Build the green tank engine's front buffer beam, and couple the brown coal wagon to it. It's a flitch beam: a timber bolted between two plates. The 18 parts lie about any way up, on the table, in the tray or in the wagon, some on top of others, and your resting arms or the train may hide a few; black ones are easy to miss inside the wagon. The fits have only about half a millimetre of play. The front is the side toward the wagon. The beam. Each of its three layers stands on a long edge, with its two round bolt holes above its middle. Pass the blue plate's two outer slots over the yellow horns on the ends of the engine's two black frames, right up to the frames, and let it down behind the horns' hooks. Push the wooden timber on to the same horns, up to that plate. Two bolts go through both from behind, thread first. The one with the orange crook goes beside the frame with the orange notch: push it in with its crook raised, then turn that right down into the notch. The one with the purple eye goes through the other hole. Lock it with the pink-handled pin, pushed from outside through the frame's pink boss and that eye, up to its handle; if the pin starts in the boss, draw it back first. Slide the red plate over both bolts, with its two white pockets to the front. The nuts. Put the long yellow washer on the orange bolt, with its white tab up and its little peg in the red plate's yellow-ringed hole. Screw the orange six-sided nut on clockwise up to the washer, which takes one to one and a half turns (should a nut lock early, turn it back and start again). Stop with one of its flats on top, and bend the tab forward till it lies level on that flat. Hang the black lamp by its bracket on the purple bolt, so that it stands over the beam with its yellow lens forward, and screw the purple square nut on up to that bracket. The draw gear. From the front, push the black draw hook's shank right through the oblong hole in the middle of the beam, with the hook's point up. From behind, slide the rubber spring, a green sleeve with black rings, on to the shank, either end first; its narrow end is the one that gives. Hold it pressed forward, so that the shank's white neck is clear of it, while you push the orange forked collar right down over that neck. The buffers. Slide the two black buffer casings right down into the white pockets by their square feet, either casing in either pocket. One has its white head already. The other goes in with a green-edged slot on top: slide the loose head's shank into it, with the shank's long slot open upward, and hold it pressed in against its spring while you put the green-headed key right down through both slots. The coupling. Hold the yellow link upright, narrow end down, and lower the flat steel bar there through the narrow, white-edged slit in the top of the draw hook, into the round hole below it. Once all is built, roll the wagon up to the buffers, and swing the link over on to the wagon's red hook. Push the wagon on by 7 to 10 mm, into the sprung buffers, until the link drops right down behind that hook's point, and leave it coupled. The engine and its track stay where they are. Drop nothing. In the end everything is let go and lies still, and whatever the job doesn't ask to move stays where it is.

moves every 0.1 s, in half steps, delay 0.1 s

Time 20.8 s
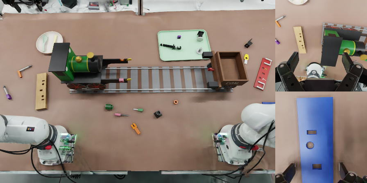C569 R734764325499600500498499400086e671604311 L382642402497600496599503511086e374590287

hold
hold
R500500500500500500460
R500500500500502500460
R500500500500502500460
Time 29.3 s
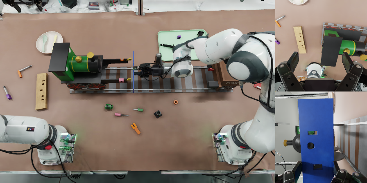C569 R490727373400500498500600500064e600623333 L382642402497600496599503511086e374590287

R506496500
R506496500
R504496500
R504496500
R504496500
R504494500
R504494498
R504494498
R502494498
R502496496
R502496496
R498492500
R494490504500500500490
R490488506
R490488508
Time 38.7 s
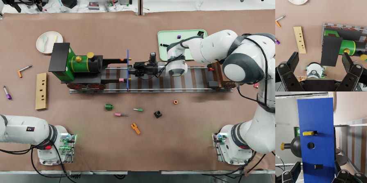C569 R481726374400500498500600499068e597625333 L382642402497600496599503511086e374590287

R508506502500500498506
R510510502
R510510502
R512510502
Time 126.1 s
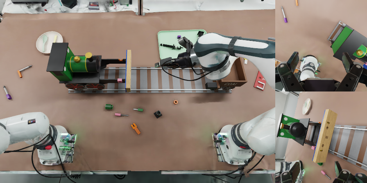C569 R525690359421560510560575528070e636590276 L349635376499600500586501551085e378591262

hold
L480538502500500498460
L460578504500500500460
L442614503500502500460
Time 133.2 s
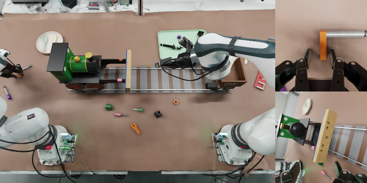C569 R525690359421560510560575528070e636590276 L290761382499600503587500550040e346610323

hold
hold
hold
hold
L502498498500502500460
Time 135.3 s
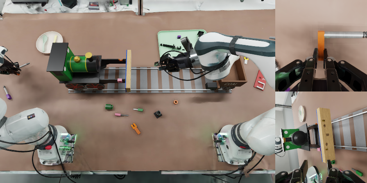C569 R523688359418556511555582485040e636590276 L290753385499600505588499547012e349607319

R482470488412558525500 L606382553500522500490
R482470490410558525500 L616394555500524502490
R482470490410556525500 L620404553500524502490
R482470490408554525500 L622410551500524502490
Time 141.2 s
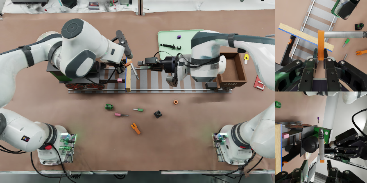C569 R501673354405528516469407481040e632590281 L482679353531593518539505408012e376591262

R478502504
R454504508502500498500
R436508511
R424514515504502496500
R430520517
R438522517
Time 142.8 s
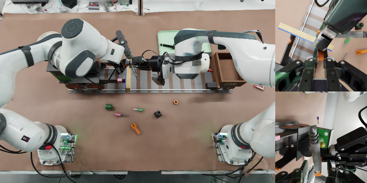C569 R486675356406529515468407482040e621592289 L482679353531593518539505408012e376591262

R502500500506500498460
R502500500506500500474
R504502500504500500488
R504502500504500500488
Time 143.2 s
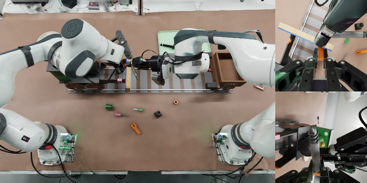C569 R486675356406529516468407481013e621592289 L482679353531593518539505408012e376591262

R504502500502500500488
R504502500
R504502500
R504502500
R504502500
R504502500
R504502500
R504502500
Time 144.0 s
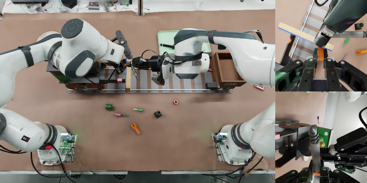C569 R486675356406529516468407480013e621592289 L482679353531593518539505408012e376591262

R504502500
R504502500
R504502500
R504502500
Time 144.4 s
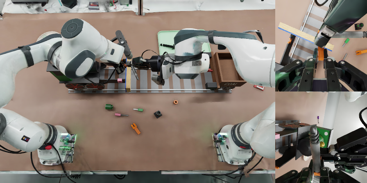C569 R486675356406529516468407480012e621592289 L482679353531593518539505408012e376591262

R504502500
R504502498
R504502498 L502500500502500500528
R504502498 L502500500502500500528
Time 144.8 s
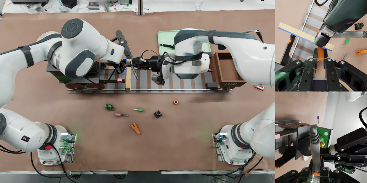C569 R486675356406529516468407480012e621592289 L482679353531593518539505408012e376591262

R504502498 L502500500502500500528
L500500502502500500518
R496492494 L498500504502500500505
R494490494 L498502506
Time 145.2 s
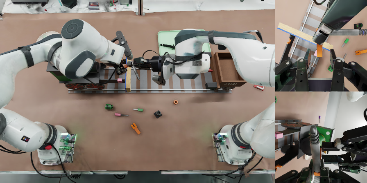C569 R487677357406530517467408479012e621592289 L483679352531593518539505408039e376591262

R494490494 L498502506
R494490496 L498502506
R494490496 L498502506
R496490498 L498502506
R496492498 L498502506
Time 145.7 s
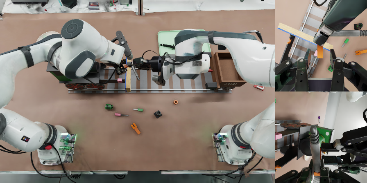C569 R487676357406530516467408479012e621592289 L483679353531593518539505408039e376591262

R496492498 L498502506
R500496504530492498490 L498504504
R504500508560482495490 L496504504
R508504514582474491490 L496504504
R514510518592472489490 L496504504
R518514524596470489490 L488478498
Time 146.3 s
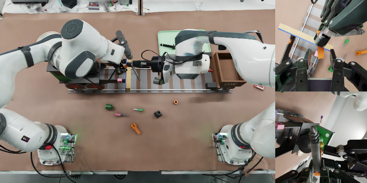C569 R487676356405528516468419451012e622592289 L483679353531593518539505408039e376591262

R518518524598470489490 L480452494
R518520524598470489490 L474434496496486496500
R516524522600470489490 L470424498490474492500
R514524522600470489490 L482442510478448482500
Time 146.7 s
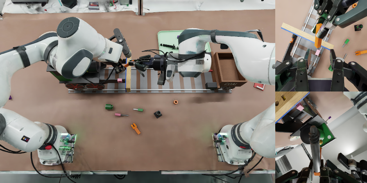C569 R489676359404524516474456414012e622592290 L481674353532593520542505410039e374592259

R514526522600470487490 L494466524470426474500
R514526522600472487490 L504490534462414468500
R514526520602472487490 L510502542458408466500
R514526518602472487490 L514508546456408464500
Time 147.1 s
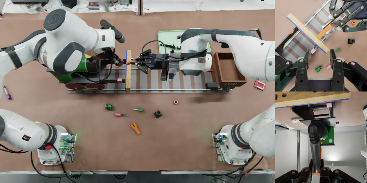C569 R491678362404521516485508401012e621592291 L479668356537591520571486431039e373593255

R514526518602472487490 L518514546454406464500
R514526518602472487490 L520516548452408464500
R514526518602472487490 L522518548452408464500
R514528518602474489490 L522516548450410462500
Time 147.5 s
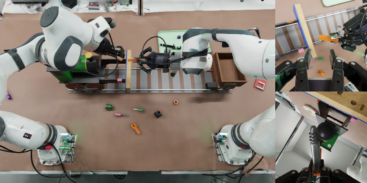C569 R492679364403519515497552415012e621593293 L479668362543588521589463471039e376593256

R514528518602474489490 L522516548448410462500
R516528518600476489490 L522516548444412461500
R516528518600476489490 L522516550442412461500
R514528516596478489490 L530524548446422466500
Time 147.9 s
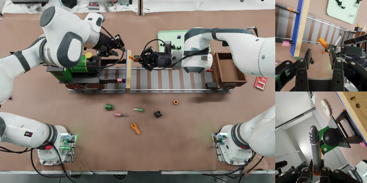C569 R494682367402515514509591460012e620593295 L480670369551584521578445531039e379592259

R514526514592478489490 L538530548452430468500
R512526512584480491490 L550542540466456478500
R512524510578480491490 L560552535478476486500
R512524510572482493490 L554540524488490490500
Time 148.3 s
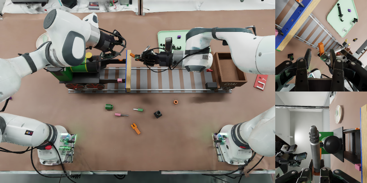C569 R495683369402513513514599507012e619594297 L482675374554581523554446564039e382591264

R512524510566484493490 L546522520492496492500
R512524510562486493490 L536506516494500492500
R512524508560486493490 L528496512494500494500
R510522504542488494490 L524492510496500494500
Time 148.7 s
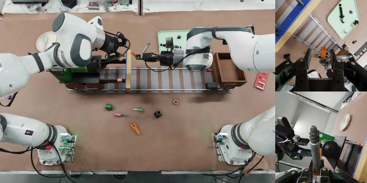C569 R497684371401512513516590541012e618594299 L485679376555581522551447567039e384591270

R508520502524490496490 L522494508496500494500
R506518500510492496490 L522496508496500496500
R506518498504494496490 L520496508496500496500
R506516498502494498490 L520496508496500496500
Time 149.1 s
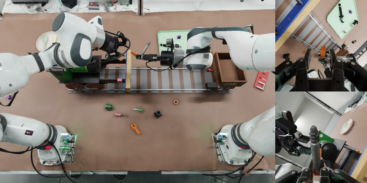C569 R497685371401511512516583553012e618595299 L485679376555581522551446567039e384591270

R506516498502494498490 L520496508496500496500
R506516498502494498490 L520496508496500496500
R506516498502494496490 L520496508496500496500
R506518500500494496490 L520498506496502496500
R506518500500494496490 L516500506496502496500
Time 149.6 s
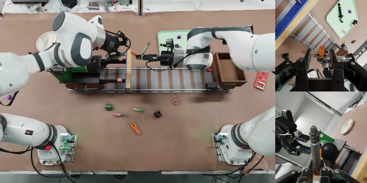C569 R497685371401511512516583554012e618595299 L486678376555580522551446567039e384591271

R506516500500494498490 L510502502
R506516500 L506502500
R506516500 L504502498
R506518500
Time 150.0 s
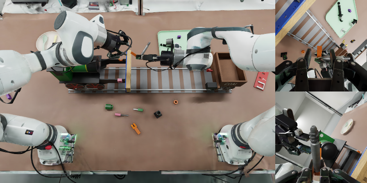C569 R497685371401511512516583554012e618595299 L488678377556580521550447568039e385591273

R506518500500494496490
R504516500
R504512500
R502510500
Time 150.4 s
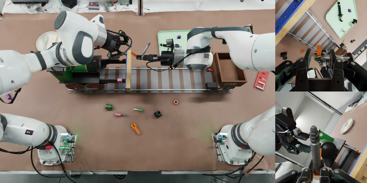C569 R497686371401511511516583554012e618595300 L488678377556580521550447568039e385591273

R502510500
R502510500
R502510500
R502510500
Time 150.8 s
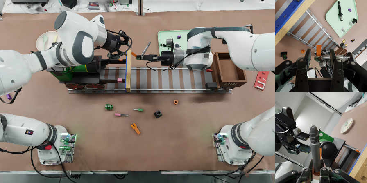C569 R497686371401512511516582554012e618595300 L488678377557580521550446568039e385591273

R502508500
R500504500
hold
hold
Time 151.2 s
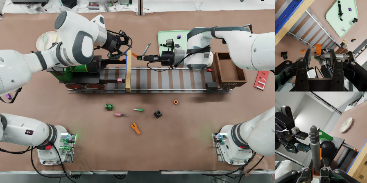C569 R498687371401512510516582555012e618595300 L488679377557580521550447568039e385591273

R496498500
R496498500
L508512500
L514520500500504500500
L520528498
L524528500500504498500
L520522504
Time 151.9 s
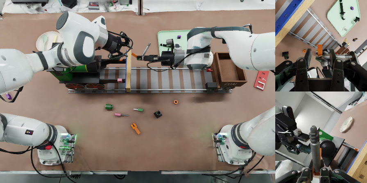C569 R498687371401512509516582554012e618595300 L489681376557580519552447567039e385591275

L518516506
L518514506
L518514506
L520516506
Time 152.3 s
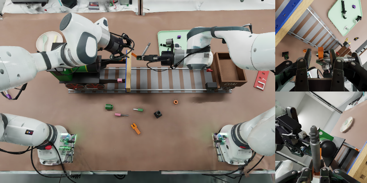C569 R498687371401512509515583554012e618595300 L490683376558580517552448567039e386591278

L520516506
L516512504
L512508504
L508504502
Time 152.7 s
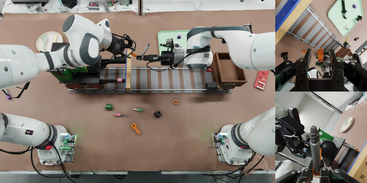C569 R498687371401512509515583554012e618595300 L492686377558580517552448568039e387591280

L508500502
L506500502
L506500502
L506500502
L506500502
L506500500
L506502500
L506502500
L506502500
L506502500
L506502500
L504502500
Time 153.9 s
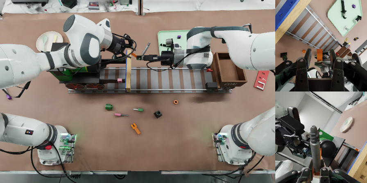C569 R498687371401512509515583554012e618595301 L493686377558580518552447567039e387591281

L502504498
hold
hold
hold
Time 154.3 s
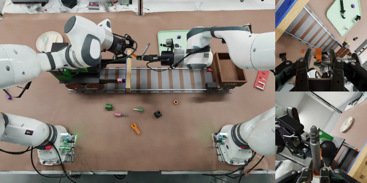C569 R498687371401512509516583554012e618595301 L494686377558579519552446567039e387591282

hold
hold
L496502498
L496502498
L496502500
L496502500
L494502500
L494502500
L494502500
L494502500
L494502500
L494502500
L496502500
L496502500
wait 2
L498500500500500500461
L498500500500500500461
L498500500500500500462
